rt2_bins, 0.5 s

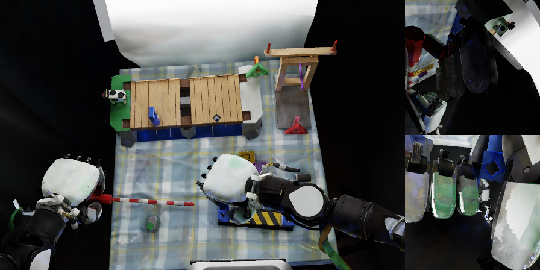R 321 1 80, -54 41 -74, -65 -76 4, 18, tips 51 98 65, 57 57 70, 29 84 -6, 46 77 -14, 60 74 -27. L 341 271 94, -3 -41 -91, 100 -10 1, 18, tips 25 -92 77, 28 -52 82, 19 -76 9, 36 -75 -1, 51 -74 -12. Camera 165 -7 924, 36 6 -93, 1 -100 -6

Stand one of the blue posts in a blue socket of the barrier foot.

0 127 130 128 145 123 131 255 128 128 128 128 128 128 128 128 128 128 128 128 128 128 128 128 128 128 128 128 128 255 128 128 128 128 128 128 128 128 128 128 128 128 128 128 128
